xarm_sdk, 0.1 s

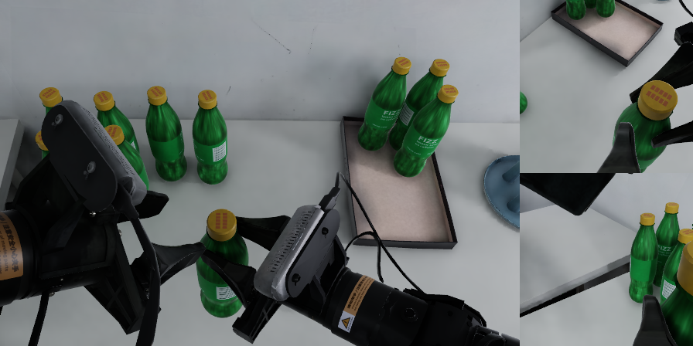R 197 1 306, 54 81 -23, 83 -55 0, 37. L 173 45 382, 44 -64 -63, -82 -57 0, 52. Camera 2 -8 721, 56 -6 -83, -4 -100 5
right.set_servo_cartesian([197.2, 1.3, 305.7, -179.0, -76.9, 55.4])
right.set_gripper_position(309)
left.set_servo_cartesian([173.2, 45.5, 382.0, 179.7, -50.8, -55.0])
left.set_gripper_position(432)

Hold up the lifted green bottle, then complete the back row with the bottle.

right.set_servo_cartesian([199.2, -0.3, 306.4, -180.1, -77.0, 56.1])
right.set_gripper_position(0)
left.set_servo_cartesian([174.5, 43.4, 380.6, 179.9, -50.9, -55.2])
left.set_gripper_position(435)
